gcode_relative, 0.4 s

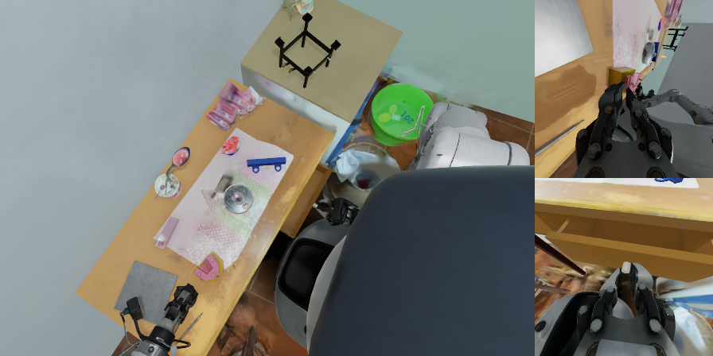R 130 -199 38, 92 10 -37, 11 -99 0, 14. L 372 184 160, 5 -85 -53, 4 -53 85, 0. Camera 228 -7 972, 10 -22 -97, -90 -43 0

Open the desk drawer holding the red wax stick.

T1 G91 G1 X-40.7 Y4.3 Z0.4 A0.0 B-0.1 C0.1 S0.0
